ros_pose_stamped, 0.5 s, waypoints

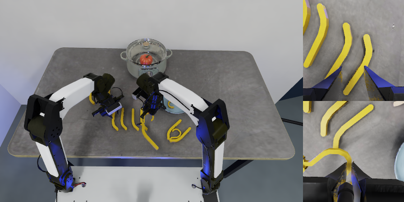R 293 -55 112, 2 8 -100, 80 -60 -3, 6. L 310 130 70, -10 -23 -97, -56 82 -13, 28. Camera -151 -42 852, 57 -1 -82, 0 -100 2
right_pose: {position: {x: 0.2932, y: -0.0555, z: 0.1118}, orientation: {x: -0.895, y: -0.444, z: -0.028, w: 0.033}}
right_gripper: {position: 0.0057}
left_pose: {position: {x: 0.3102, y: 0.1300, z: 0.0695}, orientation: {x: 0.288, y: -0.949, z: 0.095, w: 0.081}}
left_gripper: {position: 0.0277}

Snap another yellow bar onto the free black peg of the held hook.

right_pose: {position: {x: 0.2932, y: -0.0615, z: 0.1118}, orientation: {x: -0.868, y: -0.497, z: 0.009, w: -0.006}}
right_gripper: {position: 0.0000}
left_pose: {position: {x: 0.3122, y: 0.1460, z: 0.0475}, orientation: {x: 0.010, y: -0.990, z: -0.003, w: 0.138}}
left_gripper: {position: 0.0282}
